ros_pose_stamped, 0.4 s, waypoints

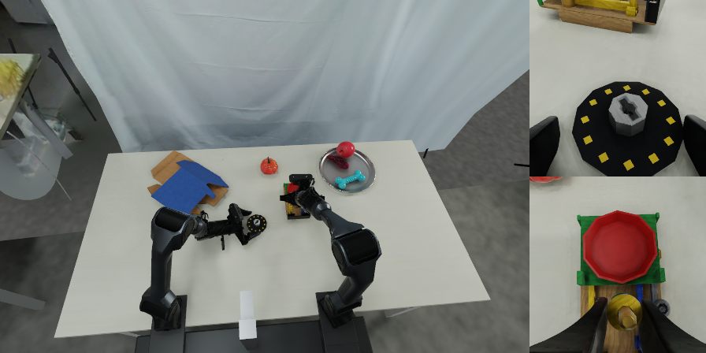R 388 -187 101, 51 -2 -86, -3 -100 0, 23. L 321 -3 12, 32 -82 -47, -93 -37 1, 90. Camera -149 -11 1054, 56 -4 -83, -3 -100 3
right_pose: {position: {x: 0.3879, y: -0.1875, z: 0.1008}, orientation: {x: 0.964, y: -0.017, z: 0.264, w: 0.004}}
right_gripper: {position: 0.0227}
left_pose: {position: {x: 0.3207, y: -0.0028, z: 0.0121}, orientation: {x: 0.711, y: -0.479, z: 0.423, w: 0.292}}
left_gripper: {position: 0.0899}

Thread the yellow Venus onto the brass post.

right_pose: {position: {x: 0.3900, y: -0.1873, z: 0.0888}, orientation: {x: 0.964, y: -0.016, z: 0.266, w: 0.006}}
right_gripper: {position: 0.0177}
left_pose: {position: {x: 0.3211, y: -0.0029, z: 0.0123}, orientation: {x: 0.712, y: -0.478, z: 0.424, w: 0.292}}
left_gripper: {position: 0.0900}
